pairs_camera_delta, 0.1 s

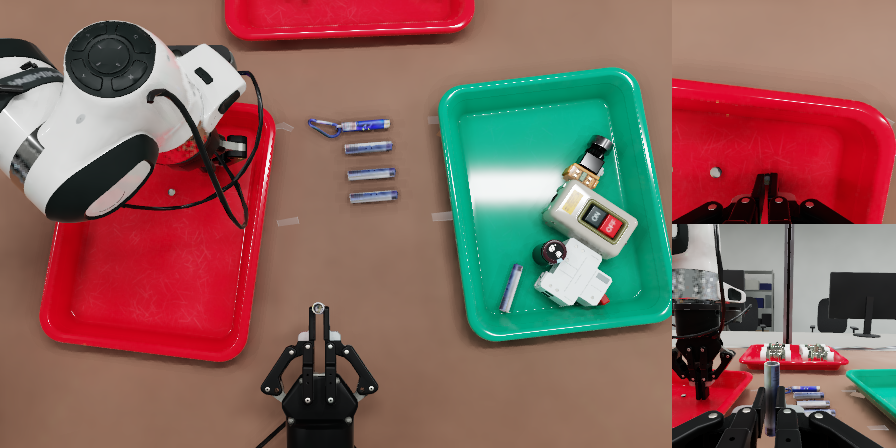R -19 106 750, -1 -99 15, 100 -1 -2, 12. L -169 -80 868, 3 14 99, 100 -1 -2, 8. Camera 865, -2 -14 -99

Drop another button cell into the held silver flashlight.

R: position x=+0 y=+0 z=+0 rotation rx=-0.1 ry=-0.1 rz=+0.1 grip=-12 | L: position x=+9 y=+12 z=-55 rotation rx=-0.4 ry=-0.1 rz=+0.1 grip=-6
